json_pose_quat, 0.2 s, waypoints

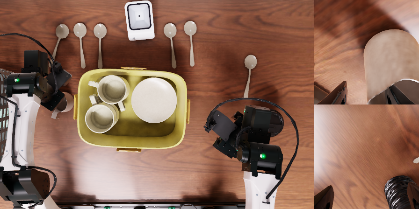R 325 -275 171, 8 8 -99, 82 -57 2, 74. L 414 291 64, -20 14 -97, -58 -81 0, 37. Camera 458 -52 1018, -7 -1 -100, 1 -100 1
{"right": {"position": [0.325, -0.275, 0.171], "rotation": [0.016, -0.883, -0.466, -0.055], "gripper": 0.074}, "left": {"position": [0.414, 0.291, 0.064], "rotation": [0.035, -0.946, 0.302, 0.116], "gripper": 0.037}}

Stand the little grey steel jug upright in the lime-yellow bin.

{"right": {"position": [0.336, -0.351, 0.174], "rotation": [0.029, -0.931, -0.352, -0.092], "gripper": 0.084}}
